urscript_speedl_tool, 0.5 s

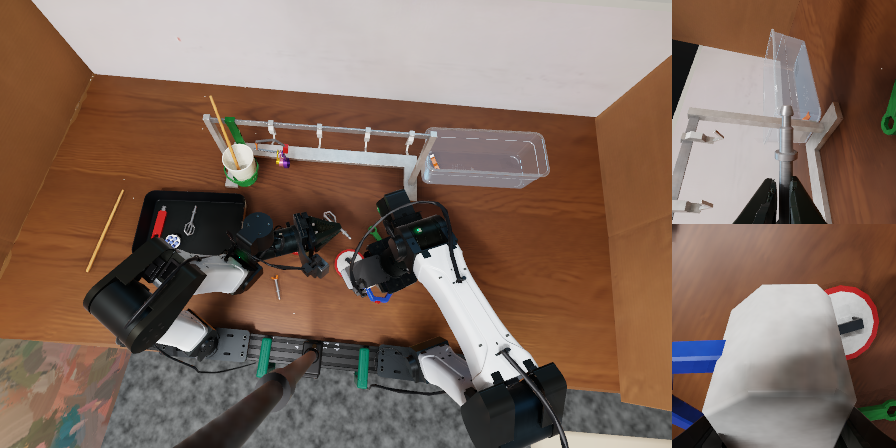R 96 726 150, -25 97 -5, -43 -6 90, 41. L 7 723 253, 94 15 31, -7 97 -25, 5. Camera 871, 1 94 34, 100 -1 0

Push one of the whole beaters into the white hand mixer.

speedl(in_tool([0.000, 0.000, 0.000, -0.01, 0.00, 0.00]), a=5) # right
rq_move(255) # right
speedl(in_tool([0.057, 0.016, 0.017, 0.00, 0.23, 0.24]), a=5) # left
rq_move(255) # left
